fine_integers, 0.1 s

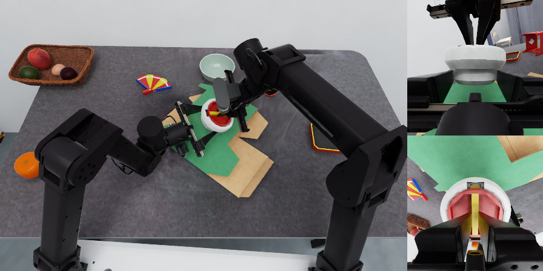R 393 -49 175, 11 46 -88, -94 -22 -24, 9. L 396 -27 140, 44 -90 6, -84 -43 -33, 72. Camera -18 5 717, 53 -1 -85, 2 -100 3
39339,-4864,17508,-21394,15988,2648,891,39556,-2743,14007,13813,-12236,18089,7198

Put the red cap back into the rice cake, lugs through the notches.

39335,-4842,17192,-21516,15930,2618,0,39472,-2803,14052,13770,-12255,18103,3075
